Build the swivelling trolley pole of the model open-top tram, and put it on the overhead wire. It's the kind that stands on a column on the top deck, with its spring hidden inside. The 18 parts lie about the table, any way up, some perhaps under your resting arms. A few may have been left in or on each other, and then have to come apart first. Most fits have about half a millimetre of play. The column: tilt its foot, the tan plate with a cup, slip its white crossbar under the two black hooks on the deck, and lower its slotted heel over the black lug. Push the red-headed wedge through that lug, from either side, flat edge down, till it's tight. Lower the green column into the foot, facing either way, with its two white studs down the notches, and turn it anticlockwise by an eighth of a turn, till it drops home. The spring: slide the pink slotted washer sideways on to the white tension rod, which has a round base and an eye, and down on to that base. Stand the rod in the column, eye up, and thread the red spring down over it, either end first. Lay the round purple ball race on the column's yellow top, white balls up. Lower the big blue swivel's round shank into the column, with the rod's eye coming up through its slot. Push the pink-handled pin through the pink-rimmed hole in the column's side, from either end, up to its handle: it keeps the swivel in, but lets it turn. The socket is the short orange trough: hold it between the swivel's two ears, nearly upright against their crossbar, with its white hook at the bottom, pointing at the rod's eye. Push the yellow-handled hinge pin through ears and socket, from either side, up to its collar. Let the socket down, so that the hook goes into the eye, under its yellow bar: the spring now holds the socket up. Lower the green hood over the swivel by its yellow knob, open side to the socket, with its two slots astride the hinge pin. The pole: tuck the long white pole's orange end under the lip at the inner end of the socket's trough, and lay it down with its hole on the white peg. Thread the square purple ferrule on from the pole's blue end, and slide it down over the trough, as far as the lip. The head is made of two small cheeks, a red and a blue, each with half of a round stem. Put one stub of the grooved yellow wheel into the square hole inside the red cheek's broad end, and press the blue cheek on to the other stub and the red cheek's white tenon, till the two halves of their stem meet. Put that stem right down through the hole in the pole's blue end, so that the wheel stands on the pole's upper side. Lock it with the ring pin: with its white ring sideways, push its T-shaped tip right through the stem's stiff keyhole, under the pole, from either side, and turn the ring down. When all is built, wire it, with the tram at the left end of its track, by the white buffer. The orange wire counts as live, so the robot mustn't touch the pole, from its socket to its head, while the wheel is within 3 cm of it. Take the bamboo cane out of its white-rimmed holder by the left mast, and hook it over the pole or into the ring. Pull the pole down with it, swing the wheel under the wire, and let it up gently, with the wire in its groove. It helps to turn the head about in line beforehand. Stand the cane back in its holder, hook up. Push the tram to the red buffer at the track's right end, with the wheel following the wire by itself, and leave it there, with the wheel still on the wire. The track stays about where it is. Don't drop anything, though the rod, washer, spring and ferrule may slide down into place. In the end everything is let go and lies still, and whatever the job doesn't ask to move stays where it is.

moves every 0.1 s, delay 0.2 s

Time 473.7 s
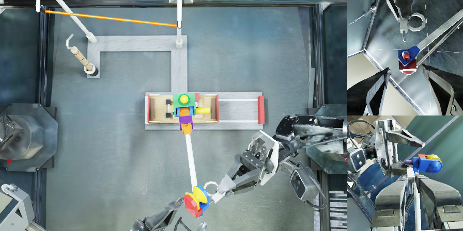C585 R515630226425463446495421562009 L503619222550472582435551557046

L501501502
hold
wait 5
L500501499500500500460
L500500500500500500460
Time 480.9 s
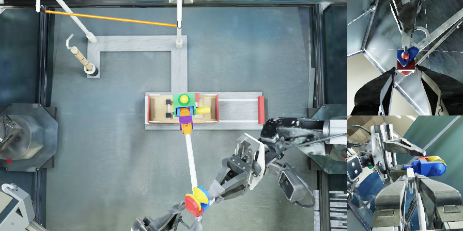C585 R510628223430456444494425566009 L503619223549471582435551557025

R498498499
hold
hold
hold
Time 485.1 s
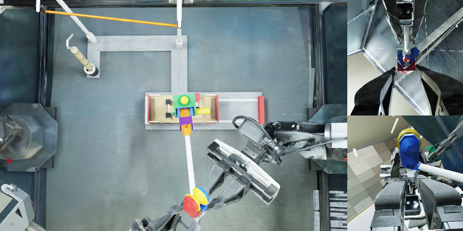C585 R507628221427459446432551553009 L503618223548471583435551556025

R499500505 L503500501
R499500505 L503500501
R499500504 L504500500
R499500504 L504501500
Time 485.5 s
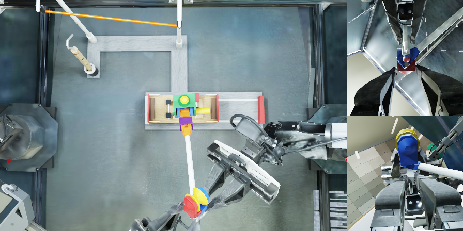C585 R507628221427459446432554551009 L503618223548471583435551556025

R499500504 L503500501
R501501503 L503500501
R502502500500500500492 L504501500
R502502501500500499514 L503500501
R501502502500500499512 L503500501
R501501502500500500509 L503501500
R501502502
R501501502
R501502502
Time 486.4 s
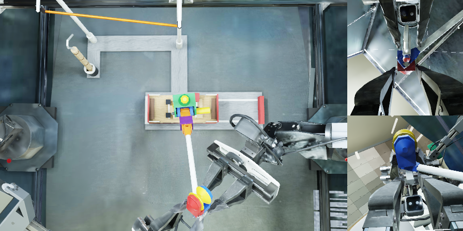C585 R507628221427459446433554550019 L504619223550471582435550557025

R506505505
R510508507
R512508509
R509504507
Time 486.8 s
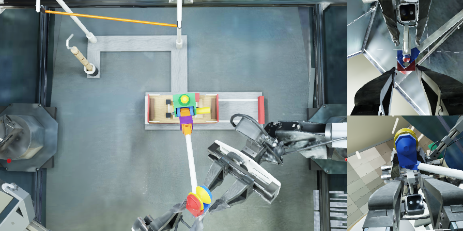C585 R508628221427459446432554550019 L504619223549471582435551557025

R509502506
R509502505
R509502505
R509502505
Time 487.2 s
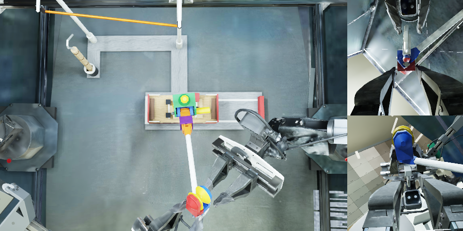C585 R510631223427459446433555550019 L504619223549471582435551557025

R509503505
R509503505
R506501503
R504500502
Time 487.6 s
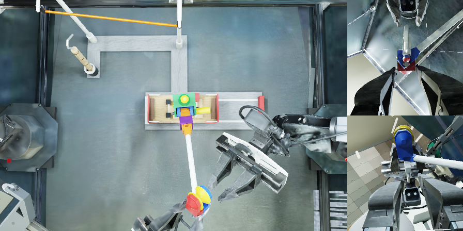C585 R512632225427459446433554550019 L504619223549471582435551556025

R503499501
R503499501
R503500501
R503500501
R502499500
hold
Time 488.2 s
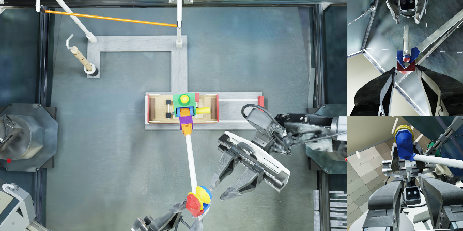C585 R513632225427459446433554550019 L504619223549471582435551556025

hold
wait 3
R505504504 L494500500500503499490
R510506508 L489500499500507499490
R513505511508502502500 L482499499500512498490
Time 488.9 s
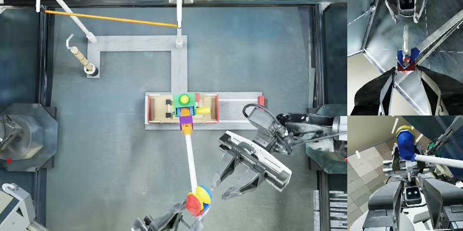C585 R514632225427459446432554550019 L504619223549471582435551556025

R514503511514503505500 L477499500499515497490
R507496511525506511500 L474499501500516497490
R500489512532508517500 L474499502500516497490
R494487514535510520500 L474499503500517497490
